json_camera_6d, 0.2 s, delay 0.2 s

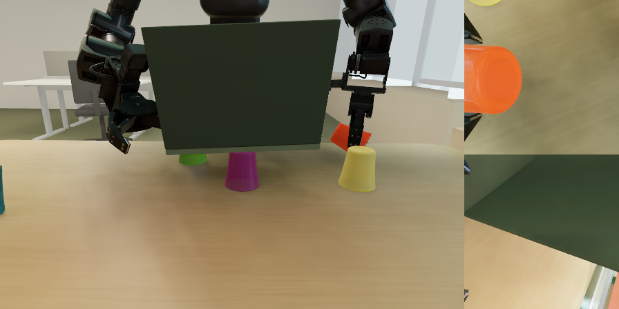R -148 -10 578, 57 75 -34, -69 21 -69, 107. L 324 -26 776, -10 98 19, 37 -14 92, 72. Camera 261, 1 -95 -31
{"right": {"position": [-0.148, -0.010, 0.578], "rotation": [0.447, -0.627, -0.638, -0.689, 0.213, -0.693], "gripper": 0.107}, "left": {"position": [0.324, -0.026, 0.776], "rotation": [-0.924, -0.161, 0.347, 0.369, -0.139, 0.919], "gripper": 0.072}}

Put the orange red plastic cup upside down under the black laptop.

{"right": {"position": [-0.149, -0.006, 0.582], "rotation": [0.450, -0.616, -0.646, -0.693, 0.216, -0.688], "gripper": 0.107}, "left": {"position": [0.291, -0.029, 0.785], "rotation": [-0.821, -0.571, 0.011, 0.112, -0.142, 0.983], "gripper": 0.049}}
